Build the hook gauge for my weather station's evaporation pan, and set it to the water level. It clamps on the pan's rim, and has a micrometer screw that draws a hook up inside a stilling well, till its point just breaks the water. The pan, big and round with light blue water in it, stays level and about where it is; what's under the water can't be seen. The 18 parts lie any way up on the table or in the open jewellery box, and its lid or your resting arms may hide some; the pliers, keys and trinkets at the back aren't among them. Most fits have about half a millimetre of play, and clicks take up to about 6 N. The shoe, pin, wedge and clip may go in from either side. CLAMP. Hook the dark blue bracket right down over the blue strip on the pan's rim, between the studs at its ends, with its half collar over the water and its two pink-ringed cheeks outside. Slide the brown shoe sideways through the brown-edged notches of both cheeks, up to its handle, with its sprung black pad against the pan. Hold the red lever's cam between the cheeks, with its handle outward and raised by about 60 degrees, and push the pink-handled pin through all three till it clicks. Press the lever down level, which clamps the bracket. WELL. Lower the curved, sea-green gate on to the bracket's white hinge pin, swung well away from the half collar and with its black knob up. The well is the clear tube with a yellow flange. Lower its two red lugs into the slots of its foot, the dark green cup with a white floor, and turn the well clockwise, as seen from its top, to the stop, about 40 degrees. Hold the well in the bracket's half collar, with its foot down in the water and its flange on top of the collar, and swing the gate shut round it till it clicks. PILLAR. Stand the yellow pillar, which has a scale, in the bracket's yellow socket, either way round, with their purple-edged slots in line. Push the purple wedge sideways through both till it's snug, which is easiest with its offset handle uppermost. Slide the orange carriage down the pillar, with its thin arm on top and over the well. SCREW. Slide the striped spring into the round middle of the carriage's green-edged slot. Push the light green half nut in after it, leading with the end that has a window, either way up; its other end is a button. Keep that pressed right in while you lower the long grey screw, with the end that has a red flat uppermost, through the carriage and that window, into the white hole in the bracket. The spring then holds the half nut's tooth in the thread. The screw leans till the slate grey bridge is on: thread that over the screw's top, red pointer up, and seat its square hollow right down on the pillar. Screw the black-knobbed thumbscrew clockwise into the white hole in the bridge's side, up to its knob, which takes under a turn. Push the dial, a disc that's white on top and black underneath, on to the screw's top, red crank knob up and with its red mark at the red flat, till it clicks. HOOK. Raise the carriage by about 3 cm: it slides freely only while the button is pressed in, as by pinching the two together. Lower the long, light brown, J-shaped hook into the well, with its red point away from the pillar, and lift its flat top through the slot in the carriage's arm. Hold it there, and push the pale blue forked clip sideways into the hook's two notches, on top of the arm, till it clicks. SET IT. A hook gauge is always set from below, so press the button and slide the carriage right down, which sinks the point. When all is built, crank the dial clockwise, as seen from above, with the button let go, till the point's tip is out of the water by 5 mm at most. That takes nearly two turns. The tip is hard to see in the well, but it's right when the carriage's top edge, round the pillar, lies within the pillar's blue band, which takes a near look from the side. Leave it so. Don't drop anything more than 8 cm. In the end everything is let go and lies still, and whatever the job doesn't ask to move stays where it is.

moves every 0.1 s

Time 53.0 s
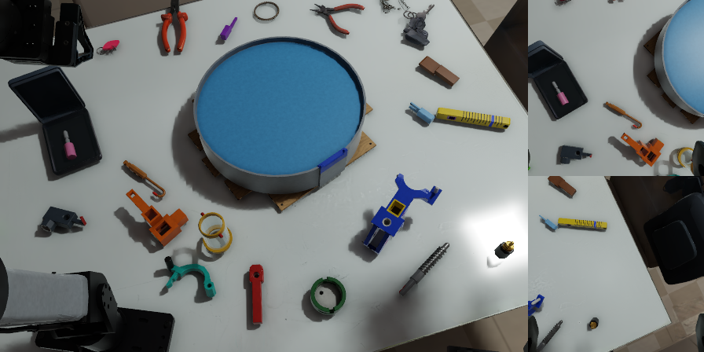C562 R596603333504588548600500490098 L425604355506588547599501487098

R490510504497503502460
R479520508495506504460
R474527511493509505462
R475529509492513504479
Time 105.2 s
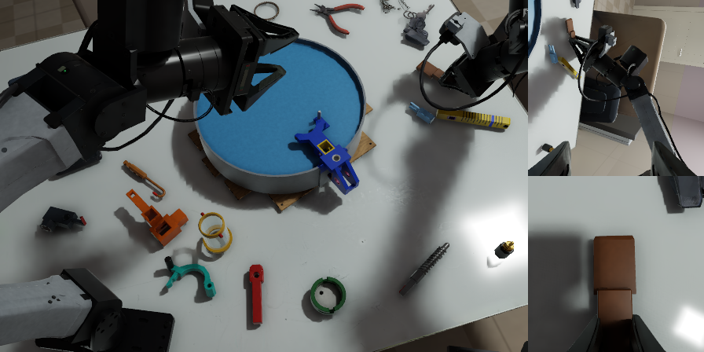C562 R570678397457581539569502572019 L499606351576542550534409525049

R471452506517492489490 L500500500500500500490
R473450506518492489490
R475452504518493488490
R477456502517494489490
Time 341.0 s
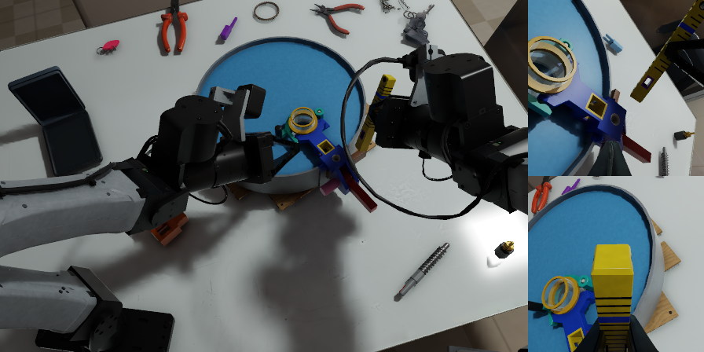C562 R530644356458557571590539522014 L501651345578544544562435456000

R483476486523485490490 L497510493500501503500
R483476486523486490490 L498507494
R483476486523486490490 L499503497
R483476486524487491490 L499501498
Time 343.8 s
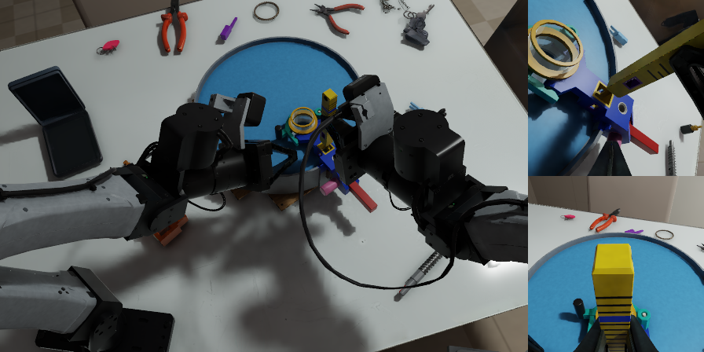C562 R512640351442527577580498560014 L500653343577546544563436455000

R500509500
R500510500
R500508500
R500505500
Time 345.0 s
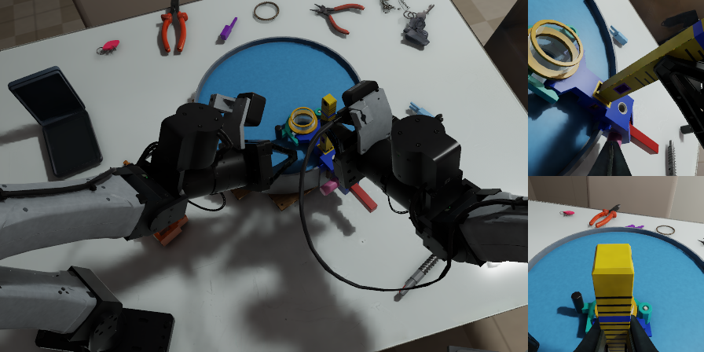C562 R512643352443527577580499560014 L500653343577546544563436455000

hold
hold
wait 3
R500502500
R500503500
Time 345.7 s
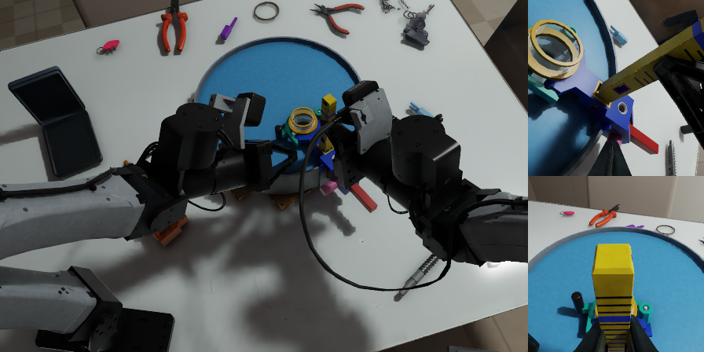C562 R512643352443527577580499560014 L500653343577546544563436455000

R500504499
R500505499
R500504499
R500503500
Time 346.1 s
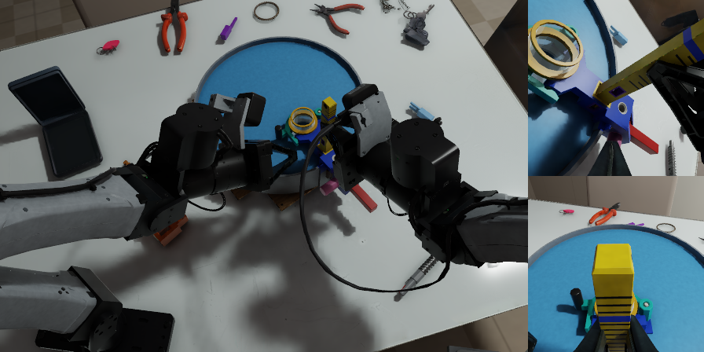C562 R512644351443527577580499560014 L500653343577546544563436455000

hold
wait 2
R500504500499500499490
R499508501
R499511501
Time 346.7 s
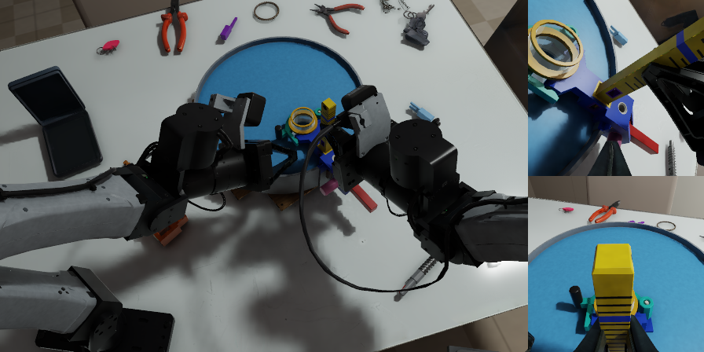C562 R512646352443528577580499560014 L500653343577546544563436455000

R500513500
R500508500
R500507500
R500506500
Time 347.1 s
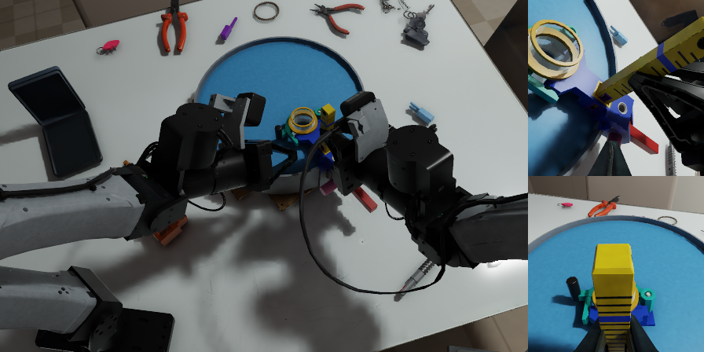C562 R512649352443528577580499560014 L500653343577546544563436455000

R500507500
R500508500
R500509500
R500508500
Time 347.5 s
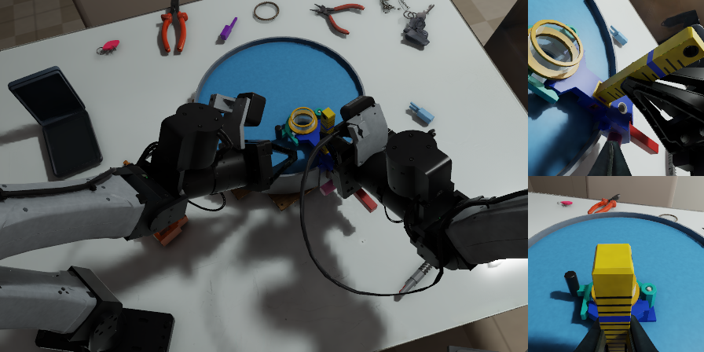C562 R512651352443528577580499560014 L500653343577546544563436456000

R500506500
R500504500
R500503500
R500502500
R500502500
R500502500
R500502500
R500502500
R500502500
R500502500
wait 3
R500502500500500499514
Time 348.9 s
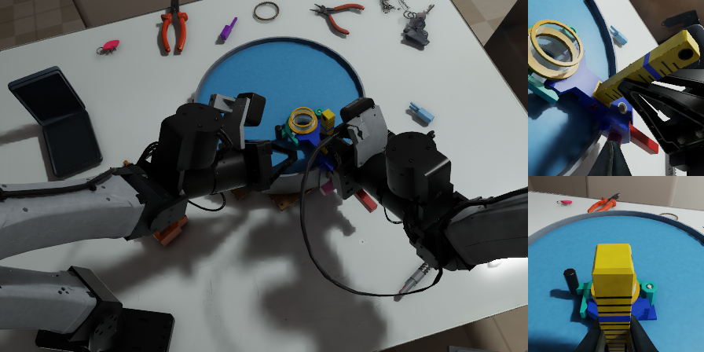C562 R512652352443528577580499560014 L500653343577546544563436456000

R500502500500500499509
R500501500500500499506
R500496500
R500495500
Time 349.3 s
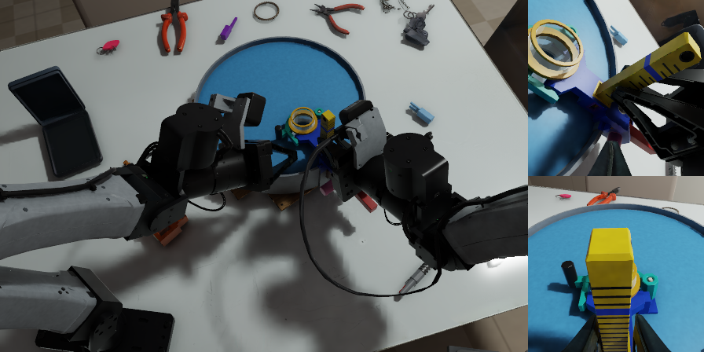C562 R512654351443530577580499560023 L500653343577546544563436456000

R500494500
R500494500
R500494500
R500494500
R499494500
R500495500
R500497500
R500498500
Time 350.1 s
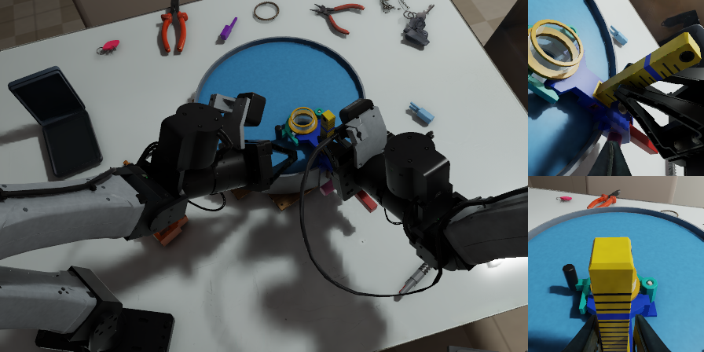C562 R512653351443529577580499560023 L500653343577546544563436456000

hold
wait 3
R505497492 L496495513502498503525
R511495484 L491489527503496507525
R515494479 L491480538506495508516
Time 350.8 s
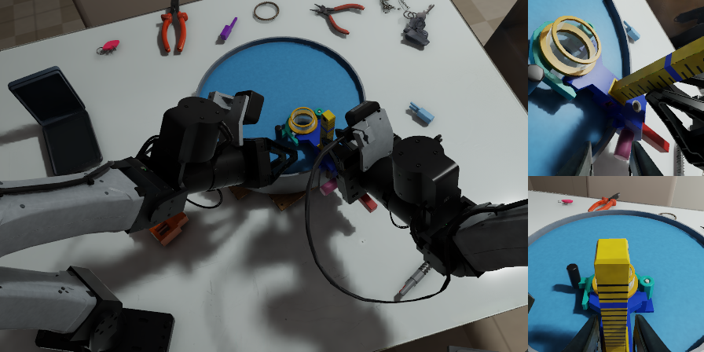C562 R514650349443528577580498560023 L498653346574551544567439459024

R521494484499502500500 L495475547509496508500
R526495490500504501500 L496483548508497510500
R529494493501505501500 L496490549507497512500
R524499498500505500500 L497494536506498509500
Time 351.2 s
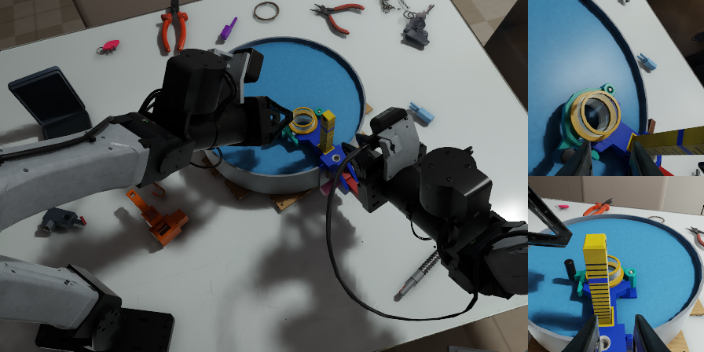C562 R521646344445525579582498557023 L496648360567556550574447460025

R521505510498507500500 L496494538506499510500
R522512521496509499500 L493496541504498511500
R526517529495512498500 L492496550505498512500
R518514524496509499500 L494496538505499509500
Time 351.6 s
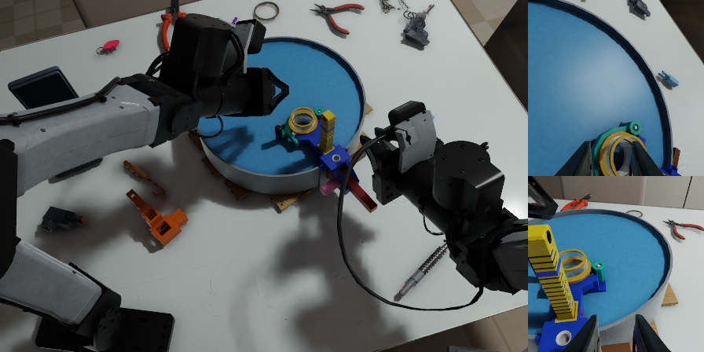C562 R528649349452528583586498550023 L495647371560561552580455461025

R508505517498505500500 L492498538505499510500
R503500511500503501500 L490501540503499511500
R502500510 L488501549503498513500
R502501509 L490501537503499510500
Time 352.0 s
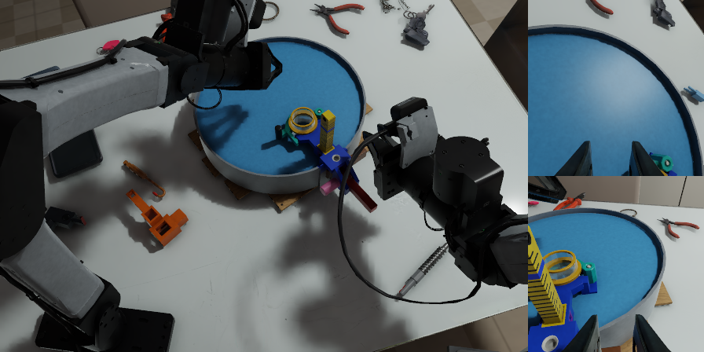C562 R529649350453528584587498549023 L492647381553567553585462462025

R503502508 L489503537504500510500
R502501506 L486506539502500511500
R502500504 L483508547502499512500
R501500503 L486507536502499510500
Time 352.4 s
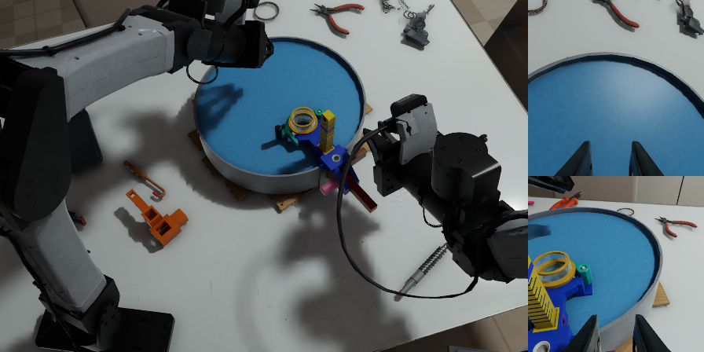C562 R529650352454529584588499548023 L488648393545572553589472463025

L486508535502500510500
L483511537501501511500
L479514545501500512500
L482514534501500510500
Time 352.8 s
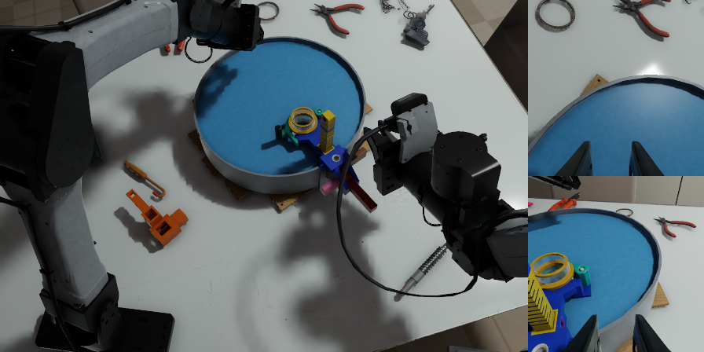C562 R529650352455529584588499547023 L483651404538576553591480464025

L482515532500501510500
L480516533499501510500
L475519540499501511500
L479518531500501509500
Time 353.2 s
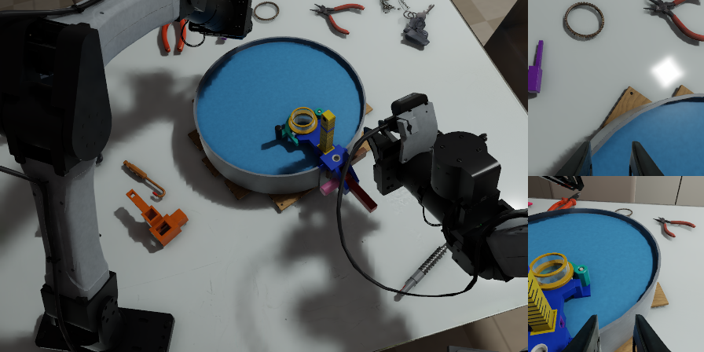C562 R530650352455529585588499547023 L477655413531580551593487465025

L479521529500501509500
L478524529499502510500
L476526532498502510500
L477525525498501509500
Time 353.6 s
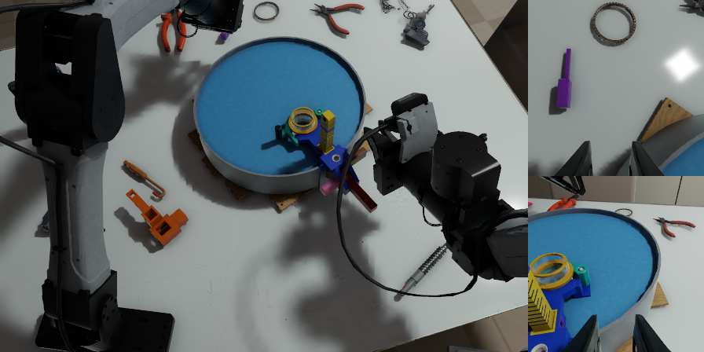C562 R530650352455529585588499547023 L472660421525584549593493464025

L481524521499501507500
L486521518500502506500
L488521517499502505500
L488522514498501505500
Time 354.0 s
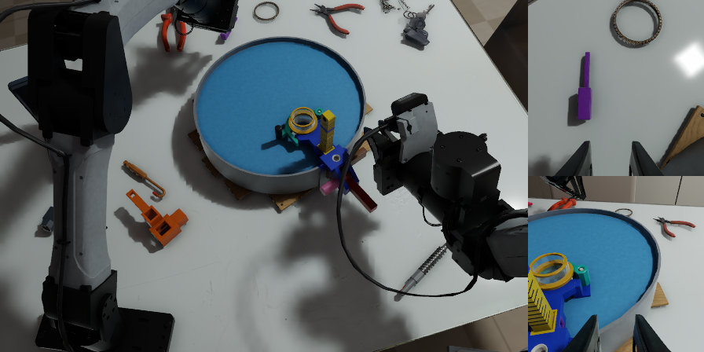C562 R530650352455529585588499547023 L468665425522585548593497464025

L488521513499501505500
L489518512499500504500
L490516511499500504500
L490516510499500503500
